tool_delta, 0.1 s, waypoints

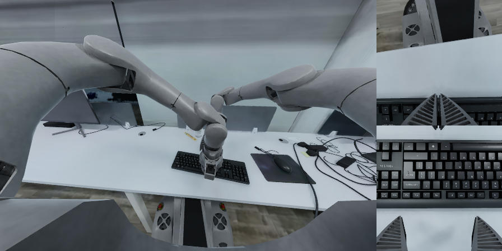R 147 508 526, -3 99 -10, -97 0 24, 119. L 107 511 354, 4 98 17, -97 0 24, 3. Base. Camera 557, 0 51 86, 100 0 0

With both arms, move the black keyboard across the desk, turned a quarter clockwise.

R500499508501500500500 L502500507500500499501 B499500500
